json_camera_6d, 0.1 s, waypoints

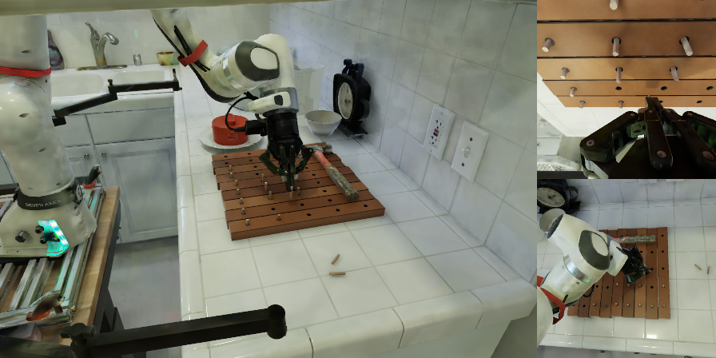R 50 17 810, 12 99 -5, 97 -11 20, 4. Camera 500, 0 -86 -52
{"arm": {"position": [0.050, 0.017, 0.810], "rotation": [-0.193, 0.069, 0.979, 0.974, -0.109, 0.200], "gripper": 0.004}}

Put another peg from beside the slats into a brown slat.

{"arm": {"position": [0.056, 0.015, 0.810], "rotation": [-0.191, 0.127, 0.973, 0.970, -0.126, 0.207], "gripper": 0.000}}
